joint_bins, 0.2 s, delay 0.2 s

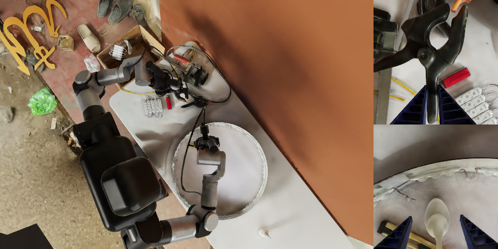R joints -57 -29 50 -91 -58 75 -103, 390 27 66, 12 41 -90, 97 -26 1, 64. L joints 3 55 15 -122 68 84 110, 324 331 125, 34 -27 -90, -63 -78 0, 16. Camera 269 1 1474, 4 9 -99, 91 -41 0

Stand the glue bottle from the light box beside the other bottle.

127 129 128 131 125 129 125 56 128 128 128 128 128 128 128 0
